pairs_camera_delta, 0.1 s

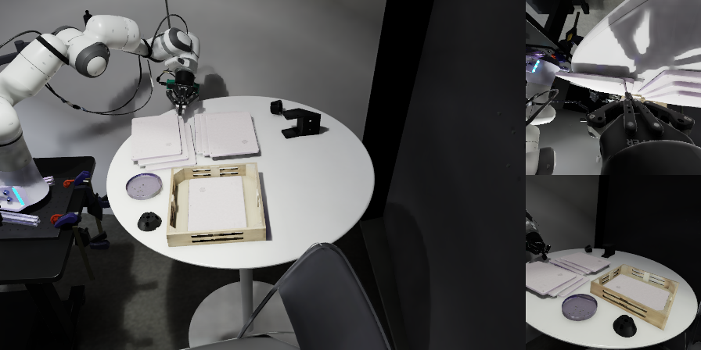R -316 -242 1755, -6 93 -36, 99 11 12, 2. Camera 1006, 0 -76 -65

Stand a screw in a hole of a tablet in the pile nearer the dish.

position x=+3 y=+8 z=+11 rotation rx=+1.0 ry=+0.8 rz=-0.9 grip=-1
